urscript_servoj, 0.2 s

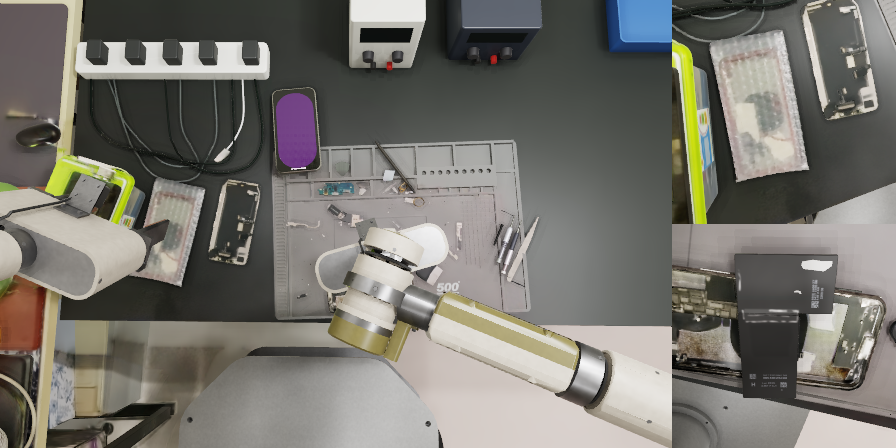R joints -14 77 -80 -103 -85 -128, 499 -120 92, 0 0 -100, 29 -96 0, 84. L joints 0 57 -103 -75 77 -50, 546 186 237, 32 -12 -94, -37 -93 -1, 84. Camera 457 -76 811, 14 2 -99, 1 -100 -1
servoj([-0.2530, 1.3524, -1.3985, -1.8060, -1.4752, -2.2410]) # right
rq_move(0) # right
servoj([-0.0018, 1.0028, -1.7914, -1.3029, 1.3490, -0.8720]) # left
rq_move(0) # left

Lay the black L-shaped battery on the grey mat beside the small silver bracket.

servoj([-0.2698, 1.3451, -1.4163, -1.8256, -1.4726, -2.2290]) # right
rq_move(36) # right
